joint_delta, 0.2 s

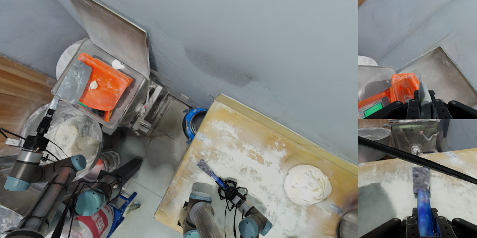R joints 9 -87 146 -103 -65 23, 263 -354 17, 31 70 -64, 91 -41 0, 25. L joints 128 -91 150 -225 -119 134, 352 546 307, 97 13 -21, 24 -58 78, 18. Camera 460 -9 1023, 8 1 -100, 34 -94 1

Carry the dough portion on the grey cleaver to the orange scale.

R500500500500500500475 L498499501502502503482
